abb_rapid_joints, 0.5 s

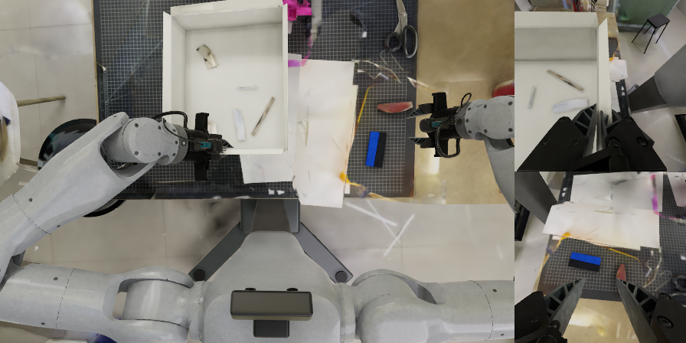R joints 9 -4 -25 -96 24 -1 73, 323 -341 133, -2 41 -91, 100 6 0, 45. L joints 131 23 -119 -128 -63 21 -42, 271 98 207, -6 -60 -80, -100 1 7, 3. Camera 287 4 1049, -8 3 -100, 0 -100 -3
T_ROB_R: MoveAbsJ [8.6,-3.8,-24.5,-96.1,24.0,-1.1,72.9], vmax, fine, tool0;
T_ROB_R: g_MoveTo 45.5;
T_ROB_L: MoveAbsJ [131.1,23.0,-118.7,-127.5,-63.0,21.4,-42.4], vmax, fine, tool0;
T_ROB_L: g_MoveTo 2.8;

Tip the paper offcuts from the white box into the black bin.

T_ROB_R: g_MoveTo 45.3;
T_ROB_L: MoveAbsJ [117.8,-20.4,-123.3,-123.8,-45.4,46.5,-63.8], vmax, fine, tool0;
T_ROB_L: g_MoveTo 0.0;
